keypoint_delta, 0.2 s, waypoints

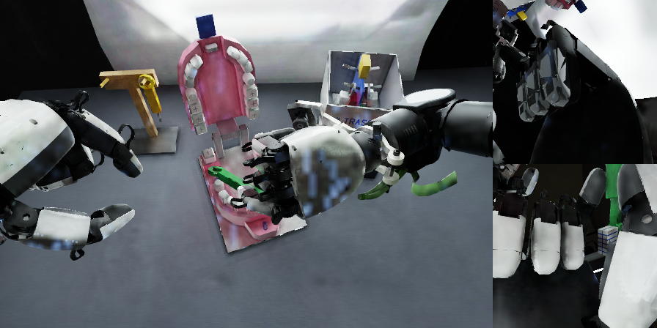R -8 360 218, -55 82 -12, 65 52 55, 14, tips 39 92 67, 40 53 73, 25 72 4, 39 72 -9, 54 69 -26. L -138 270 167, 87 49 6, 14 -37 92, 29, tips 30 -96 69, 31 -44 70, 17 -69 6, 32 -69 -7, 46 -70 -20. Camera 485, -4 81 59, 100 5 0

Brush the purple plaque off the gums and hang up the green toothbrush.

R513492506499493490480482469 L513516484504479509516470516t500501500i500499500
